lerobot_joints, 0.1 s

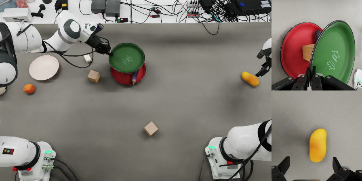R joints -15 11 -19 -129 3 140 -81, 457 -824 140, 0 -3 -100, 73 -68 2, 89. L joints -3 36 -22 -97 -40 128 20, 578 122 165, -19 -67 -72, -19 -69 70, 9. Camera -55 -1 1053, 39 -3 -92, -3 -100 2
{"right_j1.pos": -14.5, "right_j2.pos": 11.3, "right_j3.pos": -19.2, "right_j4.pos": -128.5, "right_j5.pos": 3.0, "right_j6.pos": 139.8, "right_j7.pos": -81.3, "right_grip.pos": 100, "left_j1.pos": -3.5, "left_j2.pos": 35.9, "left_j3.pos": -22.4, "left_j4.pos": -97.1, "left_j5.pos": -40.4, "left_j6.pos": 128.1, "left_j7.pos": 20.4, "left_grip.pos": 10}

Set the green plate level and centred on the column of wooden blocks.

{"right_j1.pos": -18.0, "right_j2.pos": 15.6, "right_j3.pos": -18.9, "right_j4.pos": -126.3, "right_j5.pos": 8.2, "right_j6.pos": 140.7, "right_j7.pos": -87.2, "right_grip.pos": 100, "left_j1.pos": -4.9, "left_j2.pos": 35.6, "left_j3.pos": -21.6, "left_j4.pos": -96.6, "left_j5.pos": -39.7, "left_j6.pos": 128.6, "left_j7.pos": 18.5, "left_grip.pos": 0}
